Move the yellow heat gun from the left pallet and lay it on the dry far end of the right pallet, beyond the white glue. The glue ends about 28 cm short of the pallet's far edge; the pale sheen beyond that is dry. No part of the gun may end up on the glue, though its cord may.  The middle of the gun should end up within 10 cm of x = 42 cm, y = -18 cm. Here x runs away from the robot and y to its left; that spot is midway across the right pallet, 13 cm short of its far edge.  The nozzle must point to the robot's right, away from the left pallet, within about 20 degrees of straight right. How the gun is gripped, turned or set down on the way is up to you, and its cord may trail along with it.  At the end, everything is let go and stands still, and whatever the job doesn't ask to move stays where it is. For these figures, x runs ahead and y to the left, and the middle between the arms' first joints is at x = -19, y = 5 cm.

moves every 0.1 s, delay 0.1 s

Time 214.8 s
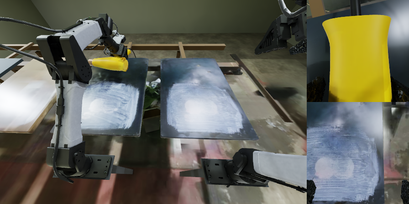C554 R587540320502587550600500497094 L446595406516585550596499471069

L500502505
L500502504
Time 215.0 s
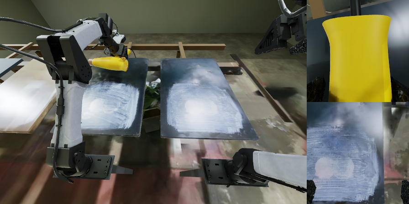C554 R587540320502587550600500497094 L446594407516584551596499471069

L500503502
L500504501
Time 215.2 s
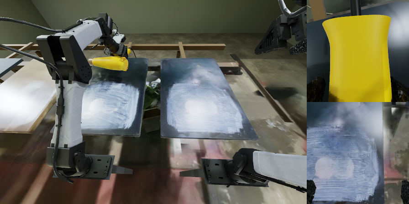C554 R587540320502587550600500497094 L446594407516584552596499471069

L500504501
L500504500
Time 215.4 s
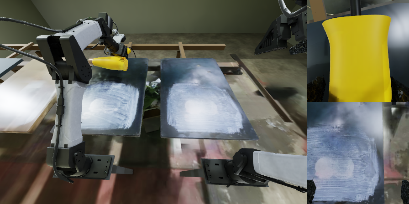C554 R587540320502587550600500497094 L446594408517584552596499471069

L500505500
L500505500
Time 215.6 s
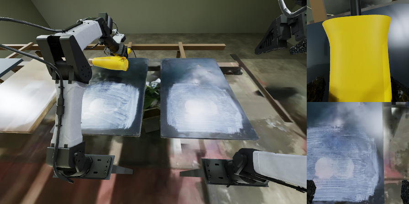C554 R587540320502587550600500497094 L446594408517583553596499471069

L513502492500507500490
L526500485500514501490
L526499484500514501490
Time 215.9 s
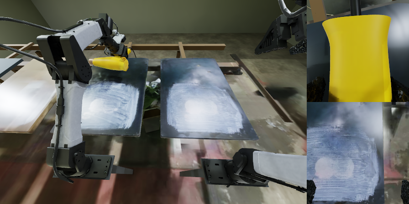C554 R587540320502587550600500497094 L447596407517584552595500470069

R492508510501494500500 L533484484503519500490
R485517520501488501500 L535469486506521499490
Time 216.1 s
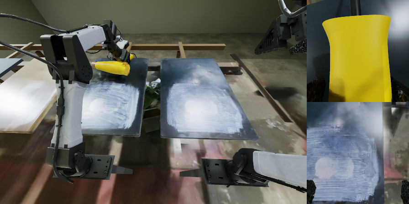C554 R587540320502587550600500497094 L450602404518587546593499464069

R481520526502485501500 L532464487507521498490
R477520532504481502500 L535465483507524498490
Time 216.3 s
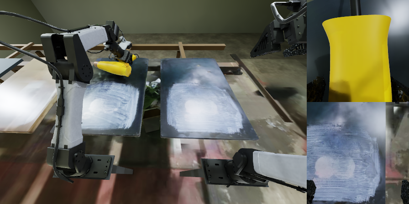C554 R585544322500588548600500501094 L454601403522586546590500457069

R474519536506478502500 L538472479505526498490
R478514531506480502500 L532479480504523499490
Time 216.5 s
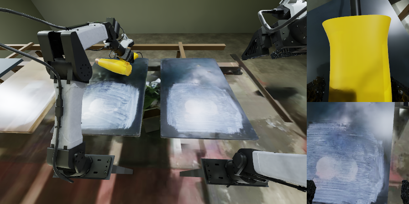C554 R582548325495588548600501509094 L458597401526585546586502449069

R476514532507478502500 L535482479503525499490
R473515533507476503500 L536482476502528499490
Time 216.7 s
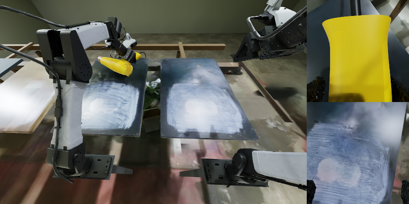C554 R579551329490587548598502517094 L462597400530584545581503441069

R468519535507472503500 L539481473502531499490
R467522535507470504500 L542481469501533499490
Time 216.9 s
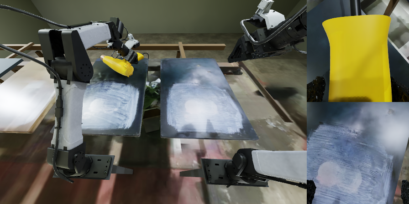C554 R576554333485586548596502527094 L466597398533584543574505433069

R466521534507470504500 L544481467501534498490
R466519532508469504500 L545481467501534498490
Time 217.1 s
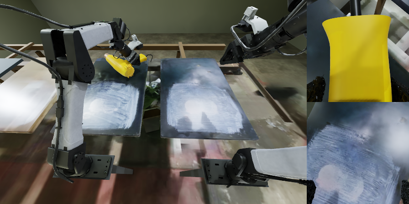C554 R572558338477586546592503539094 L471596396538584538564506424069

R464518531508469504500 L545486467501534498490
R464518530508469504500 L544491465499534499490
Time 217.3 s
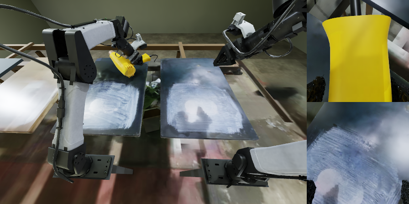C554 R569562342470585544586504551094 L477594393543583535553508416069

R463517529508469505500 L544500462497535499490
R463515529508469505500 L543510458495535500490
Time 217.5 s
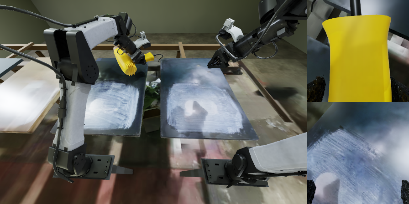C554 R564567346463584540578504562094 L483590391547582532541513409069

R463510530509469505500 L542525454493534500490
R462506530510470505500 L540535450491533501490
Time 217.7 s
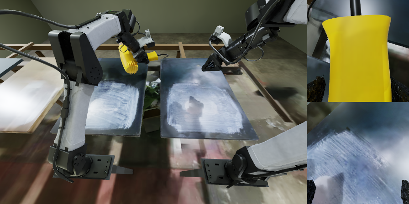C554 R560572350457584534569506572094 L489588388550582528527516405069

R470500521509477505500 L530531458491526500490
R469503520508476506500 L527539464490523500490
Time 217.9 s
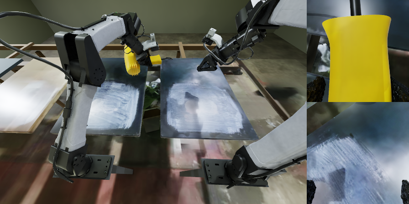C554 R556575354452582530559504581094 L494590384552583522514517403069

R467506521507475506500 L525549468490521500490
R461511525506473506500 L519553474489517500490
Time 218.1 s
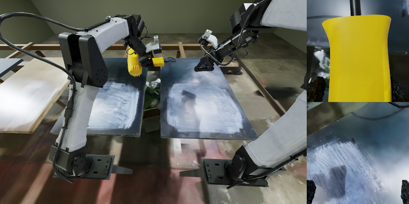C554 R553576358449581529551502586094 L498592382553583519506518402069

R460517518503473506500 L517547478489513499490
R465513511502477506500 L514536482491510498490
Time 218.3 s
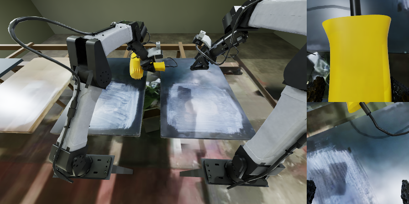C554 R548579363445579525540499592094 L500599381552584514501516401069

R471508505501481506500 L511525484492508497490
R474504502500485505500 L510518485494507497490
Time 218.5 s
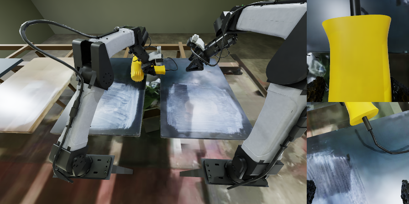C554 R544582367442579521531497595094 L500603380552585512499514401069

R476504501499487505500 L510518484493507497490
R477505499498488505500 L509519483493507497490
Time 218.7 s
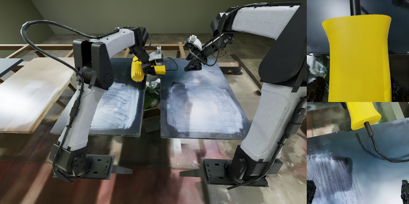C554 R542583369441578519525495597094 L501603381552584512499515401069

R480505497497490505500 L508521482492507498490
R482504496496491505500 L508522481491506498490
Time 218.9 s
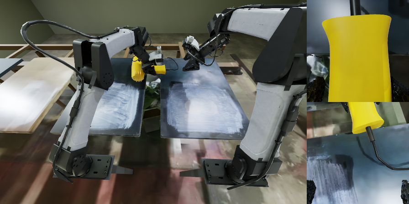C554 R540584370440578517521494598094 L501603381552584513499516401069

R483503496496492505500 L508521481491506498490
R483503496496492505500 L508522481491506498490
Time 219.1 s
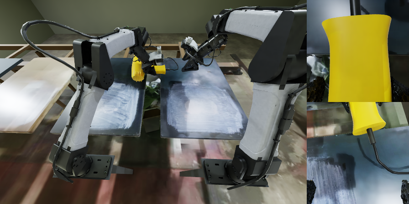C554 R539585371439578516518494598094 L501603382552584513498516401069

R483504495496493505500 L508523480491506498490
R484504493496494505500 L507523480491506498490
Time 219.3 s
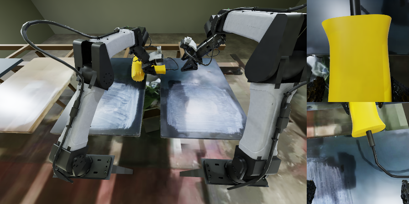C554 R538585372439578515516494599094 L501603382553584513498516401069

R486502492496495505500 L507522480491506498490
R488500492496495505500 L507518481491506498490
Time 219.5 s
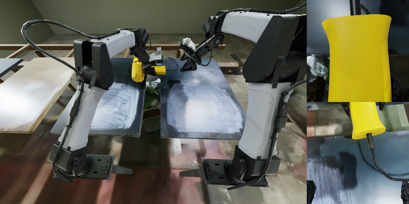C554 R537586372438578514515494599094 L501604381552584513498516401069

R489500492496496505500 L508516481492506498490
R489500492496496505500 L508516481492506498490
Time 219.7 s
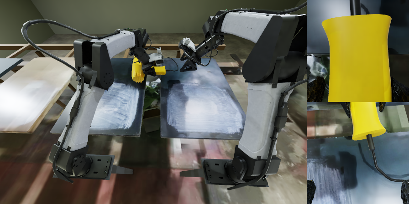C554 R537586372438577514514494599094 L501605381553584512498516401069

R489500492495497505500 L507516482492506498490
R491500493496497504500 L505516484492504499490
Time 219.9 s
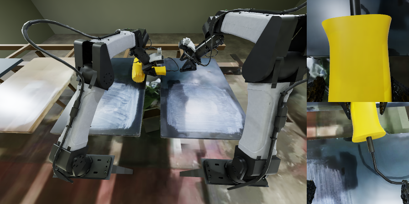C554 R536586371437577512513495599094 L502605381554584511497515401069

R494500495497498503500 L502513486493503500490
R497499497 L499507490495501501490
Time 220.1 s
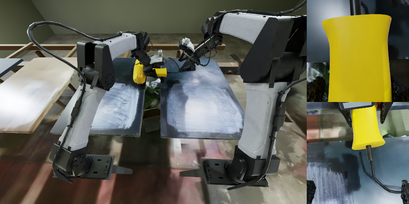C554 R534586370435576510512497599094 L503608379555583507494513401069

L497500494497500501490
L498498496
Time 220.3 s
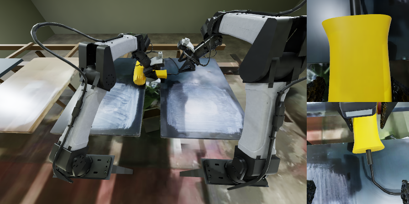C554 R534586370435575509511498599094 L504609378555583506494511401069

L498498497
L498497498
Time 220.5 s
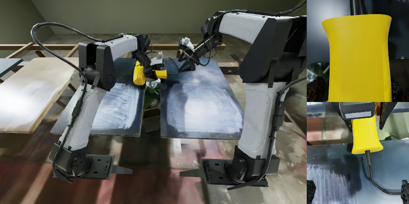C554 R534586370434575508511498599094 L503609378555584505494510401069

L499497499
L499496499
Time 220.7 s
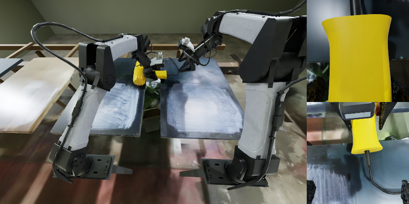C554 R534586370434575508511498599094 L503610377555584504494509401069

L499496500
L500496500
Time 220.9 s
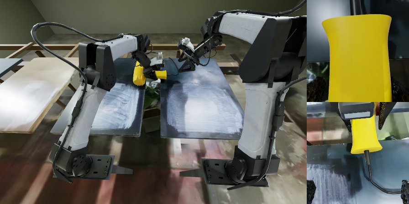C554 R534586370434575508511498599094 L503610377554584504494509401069

L500496500
L500496500
L500496500
L500496500
L500496500500500500526
L500497500500500500526
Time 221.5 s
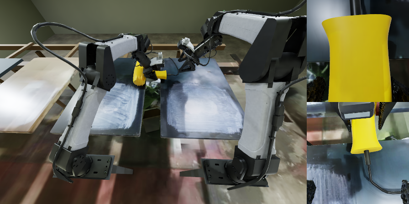C554 R534586370434575508511498599094 L503610377555584504493509401070

L500497500500500500521
L498499503
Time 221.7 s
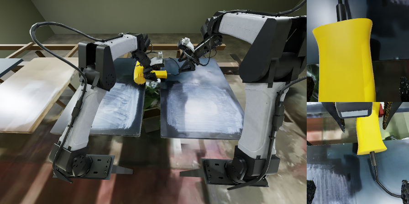C554 R534586370434575508511498599094 L504608376555583503492509401093

L497503504
L497504504
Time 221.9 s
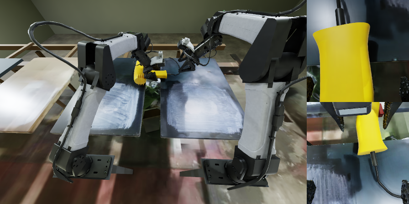C554 R534586370434575508511498599094 L504608376556583503492509401093

L497505504
L497506503
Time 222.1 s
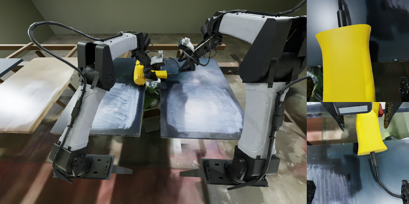C554 R534586370434575508511498599094 L504607376556583504492510401093

L495500502
L493494501
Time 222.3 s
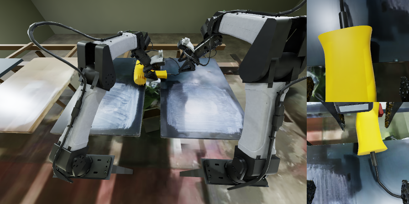C554 R534586370434575508511498599094 L504606377556583504492511401093

L488483497
L484474492
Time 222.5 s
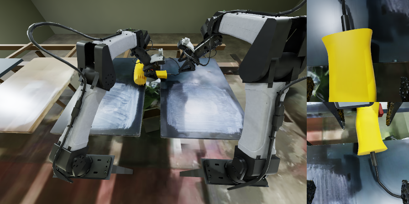C554 R534586370434575508511498599094 L504604377556583505492511401093

L485479491
L479468493
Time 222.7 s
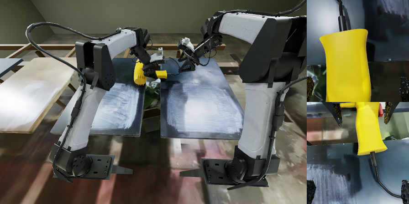C554 R534586370434575508511498599094 L503602375555583503492509401093

L474461494501498500500
L469458493
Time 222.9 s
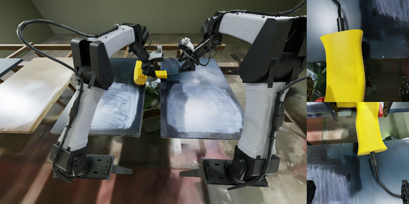C554 R534586370434575508511498599094 L501598374555583503492508401093

L464459495500494499500
L462464496498490499500
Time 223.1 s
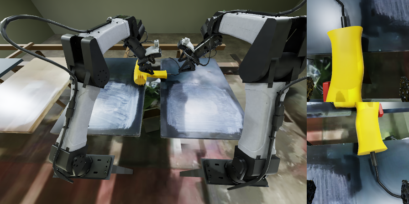C554 R534586370434575508511498599094 L497591374555583505494510401093

L460469497496488499500
R487502502 L458478492494485499500
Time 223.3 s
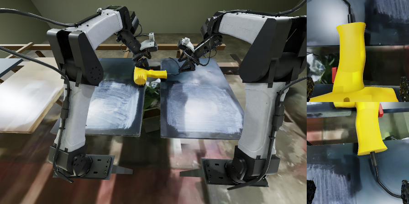C554 R534586370434575508511498599094 L491584374555583509498512401093

R473502504500499499500 L457485488492484498500
R461503506 L457486485492482498500
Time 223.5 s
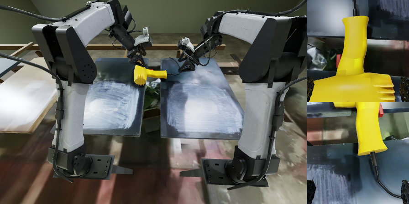C554 R533586370434575508511499599094 L485580373555583511505510401093

R456505507500498500500 L458483490495482497500
R458506508 L459484491496482496500
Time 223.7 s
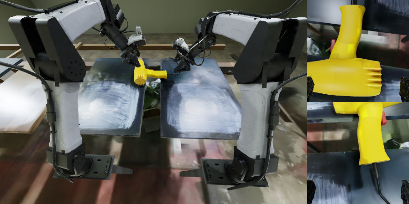C554 R526586370435575506508499600094 L478578369554584511513505401093

R464506510500501500500 L462487494497483496500
R476504509 L472492498499487497500
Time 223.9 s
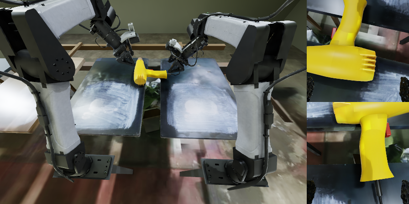C554 R518588370434575505506499600094 L471574367553584514522502402093

R479504508500501500500 L477495500499490497500
R482504507 L481497499499492497500
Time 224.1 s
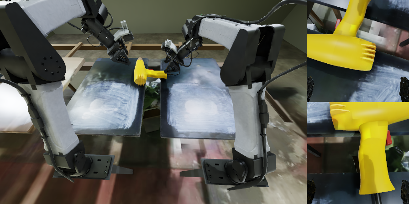C554 R514588371434575504505499600094 L466572366553583517528501404093

R483504507 L481498499499492497500
R484505503 L481497498499492498500
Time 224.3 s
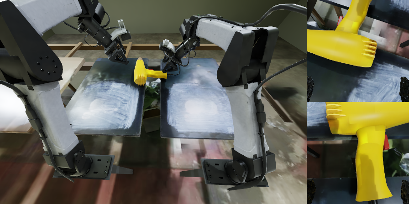C554 R512589372434575505505498600094 L463572365553583518531500405093

R485504503 L485497498500494498500
R488503504 L488498498500495498500
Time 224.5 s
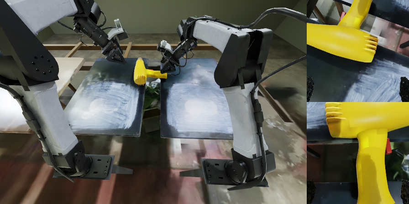C554 R509590372434575504505499600094 L460571365552583519534500406093

R489502505 L489500498499495498500
R490502506 L489501499499495498500
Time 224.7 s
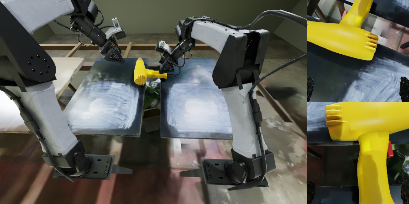C554 R508590372434575504505500600094 L459570364552583520536500407093

R490502505501501500500 L488500498499495498500
R489503505 L489500497499495498500
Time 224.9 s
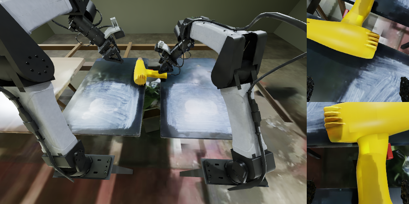C554 R506590372434575504505500600094 L458570364552583521537500407093

R492502504 L492500498499496498500
R495502503 L495501499499497498500
